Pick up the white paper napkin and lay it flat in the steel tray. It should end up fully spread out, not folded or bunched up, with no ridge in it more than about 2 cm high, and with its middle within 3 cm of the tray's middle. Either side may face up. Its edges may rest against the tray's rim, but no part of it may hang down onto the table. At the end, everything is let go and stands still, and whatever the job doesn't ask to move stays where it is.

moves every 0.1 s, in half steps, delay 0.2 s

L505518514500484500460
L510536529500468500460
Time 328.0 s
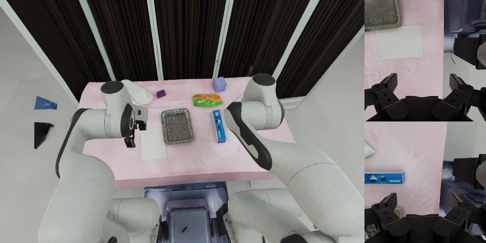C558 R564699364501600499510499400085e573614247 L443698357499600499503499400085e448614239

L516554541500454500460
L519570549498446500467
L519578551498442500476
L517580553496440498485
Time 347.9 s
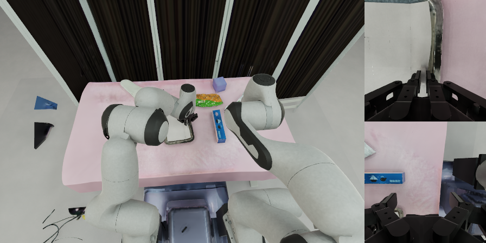C558 R564699364501600499510499400085e573614247 L504766417500600500599500516009e461632335

hold
hold
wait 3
L500498498500500500517
L500498498500500500517
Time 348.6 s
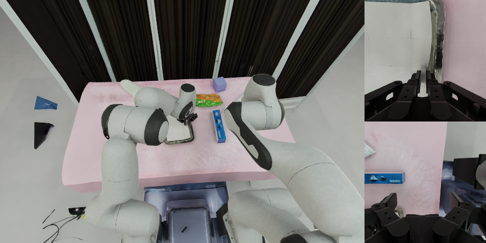C558 R564699364501600499510499400085e573614247 L504766417500600500599500516009e461632335

L500498498500500500517
L500498498500500500508
hold
hold
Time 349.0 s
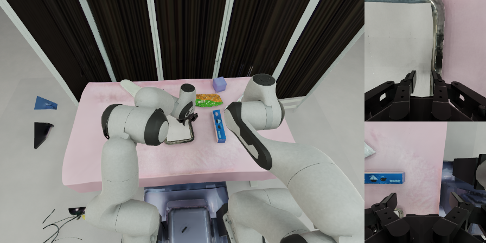C558 R564699364501600499510499400085e573614247 L504766417500600500599501516026e461632335

hold
hold
hold
hold
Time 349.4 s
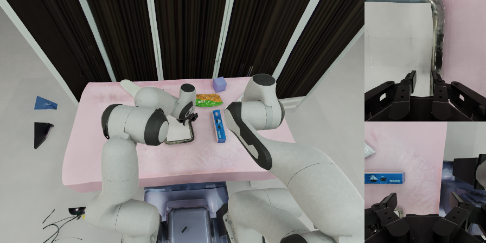C558 R564699364501600499510499400085e573614247 L504766417500600500599500516026e461632334

hold
L498474498
L498452498
L500414498500500500540
L500386498500500498540
L500372496500498498540
L498368494498500496540
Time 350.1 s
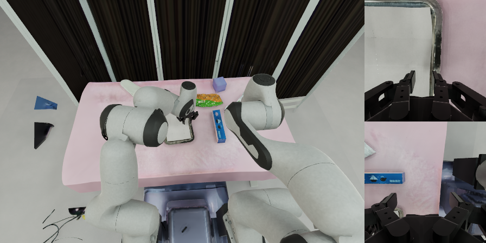C558 R564699364501600499510499400085e573614247 L504758418498600500599502515037e460628331

L498386492498500496539
L500406492496502494531
L502446494496502494522
L502476496496504494514
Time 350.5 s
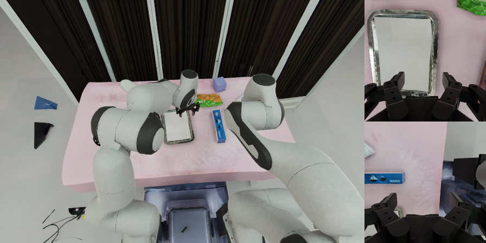C558 R564699364501600499510499400085e573614247 L504739418497600501598503517071e459622323

L504498498496504494506
L506508498496504494500
L506508498496504494500
L506508498496504494500
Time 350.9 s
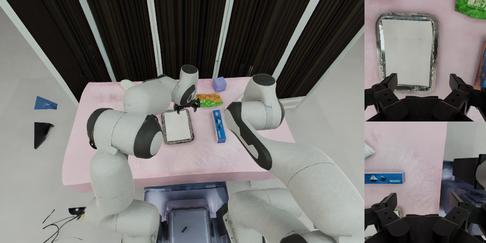C558 R564699364501600499510499400085e573614247 L503735417497600501598503517085e458619320

L506508498496504494500
L504508500
L502508500
L502504502
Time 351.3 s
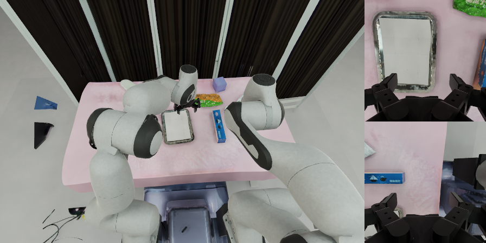C558 R564699364501600499510499400085e573614247 L504735417499600500599501516085e458620321

L504502502
L504498504
L504498504
L502498504
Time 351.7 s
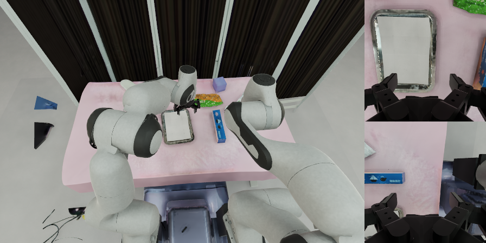C558 R564699364501600499510499400085e573614247 L504736416500600499599500515085e458620321

L502498506
L502498506
L502498504
hold
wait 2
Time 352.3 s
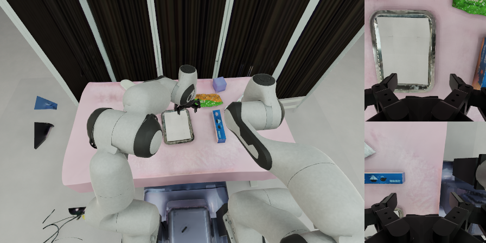C558 R564699364501600499510499400085e573614247 L504736417500600499599500515085e458620321

hold
hold
hold
hold
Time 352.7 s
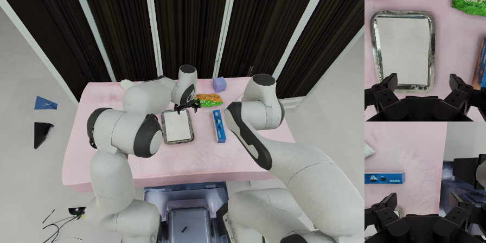C558 R564699364501600499510499400085e573614247 L504736417500600499599500515085e458620321

hold
hold
hold
hold
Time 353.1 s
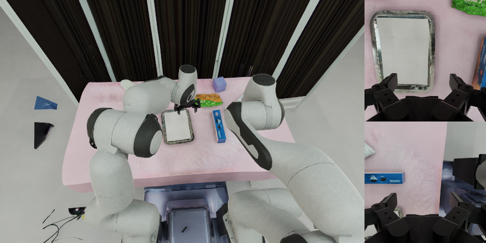C558 R564699364501600499510499400085e573614247 L504736417500600499599500515085e458620321

hold
hold
hold
hold
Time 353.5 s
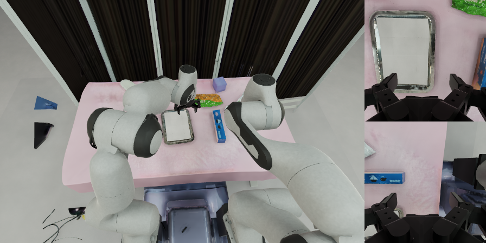C558 R564699364501600499510499400085e573614247 L504736417500600499599500515085e458620321

done
